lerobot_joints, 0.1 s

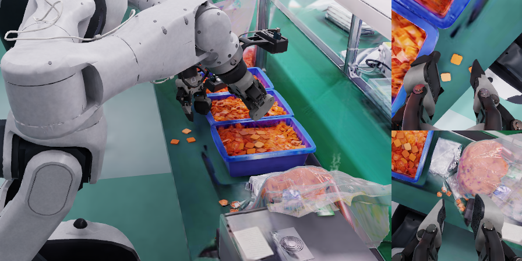R joints -15 3 27 -135 1 22 57, 380 -283 300, 54 21 -82, 36 -93 0, 36. L joints 32 -47 -8 -118 34 19 -67, 309 75 96, 18 -24 -95, -81 -59 0, 36. Camera 107 -1176 787, 14 85 -51, 99 -16 0
{"right_j1.pos": -15.4, "right_j2.pos": 2.5, "right_j3.pos": 27.1, "right_j4.pos": -134.5, "right_j5.pos": 1.1, "right_j6.pos": 21.9, "right_j7.pos": 57.2, "right_grip.pos": 30, "left_j1.pos": 31.8, "left_j2.pos": -46.8, "left_j3.pos": -8.4, "left_j4.pos": -118.5, "left_j5.pos": 33.5, "left_j6.pos": 19.1, "left_j7.pos": -66.7, "left_grip.pos": 30}

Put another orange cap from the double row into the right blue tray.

{"right_j1.pos": -15.4, "right_j2.pos": 2.5, "right_j3.pos": 27.1, "right_j4.pos": -134.5, "right_j5.pos": 1.1, "right_j6.pos": 21.9, "right_j7.pos": 57.2, "right_grip.pos": 31, "left_j1.pos": 34.8, "left_j2.pos": -42.3, "left_j3.pos": -7.1, "left_j4.pos": -120.6, "left_j5.pos": 35.0, "left_j6.pos": 20.3, "left_j7.pos": -63.8, "left_grip.pos": 31}
